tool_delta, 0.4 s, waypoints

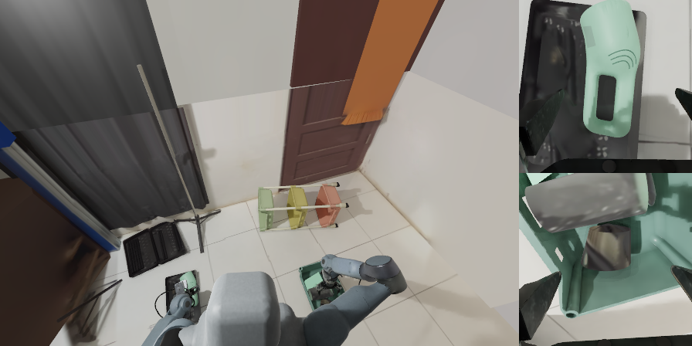R 423 1409 355, 12 96 -26, 99 -11 4, 101. L -421 1416 380, -19 87 45, 92 0 40, 101. Camera 1550, 1 72 70, 100 -1 0

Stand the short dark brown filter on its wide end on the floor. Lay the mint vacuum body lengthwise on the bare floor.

R511511513516486510500 L501499500500500501500
